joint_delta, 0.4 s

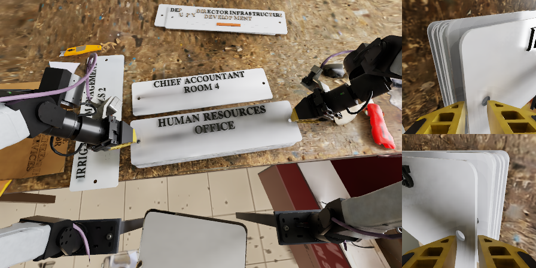R joints -13 103 68 -69 -33 -24, 279 -284 77, -6 58 -81, 9 -81 -58, 18. L joints -9 83 45 -43 36 -16, 231 176 69, 4 -60 -80, 7 -79 60, 19. Camera 54 4 554, 36 -3 -93, -4 -100 2

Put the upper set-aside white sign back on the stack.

R478523498506503486501 L519504500496487512499
